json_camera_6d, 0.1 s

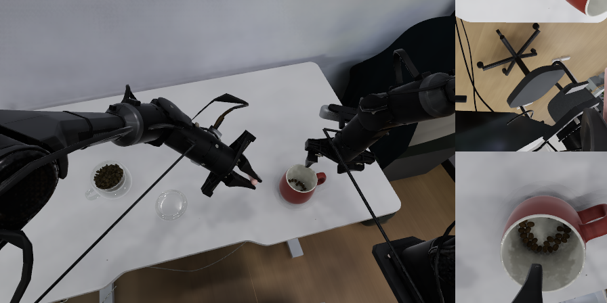R 230 30 622, -12 44 89, 98 22 2, 70. L 52 57 537, 74 48 47, 60 -79 -12, 11. Camera 704, 0 -51 -86
{"right": {"position": [0.230, 0.030, 0.622], "rotation": [0.184, -0.873, 0.453, 0.976, 0.216, 0.021], "gripper": 0.070}, "left": {"position": [0.052, 0.057, 0.537], "rotation": [-0.316, -0.375, 0.872, 0.597, -0.792, -0.124], "gripper": 0.011}}

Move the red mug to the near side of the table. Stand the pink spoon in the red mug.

{"right": {"position": [0.265, 0.030, 0.611], "rotation": [0.121, -0.896, 0.426, 0.989, 0.147, 0.027], "gripper": 0.072}, "left": {"position": [0.074, 0.052, 0.532], "rotation": [-0.328, -0.276, 0.903, 0.537, -0.841, -0.062], "gripper": 0.000}}
